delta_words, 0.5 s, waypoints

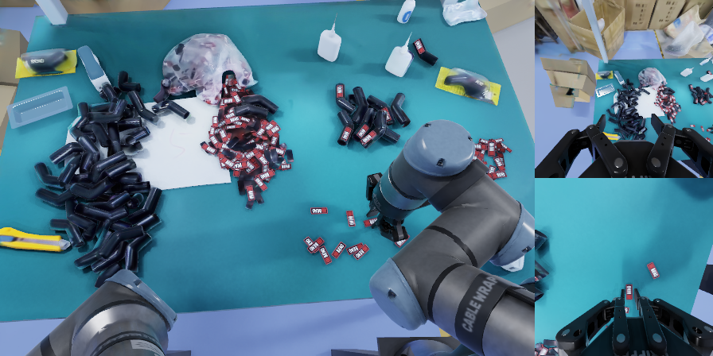R 227 730 224, 0 100 -1, 25 -1 -97, 22. L -371 339 297, 2 88 47, 100 -3 3, 88. Camera 752, 1 92 39, 100 -1 0

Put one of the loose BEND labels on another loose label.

R left 1 down 7 tipaway 0 open 1
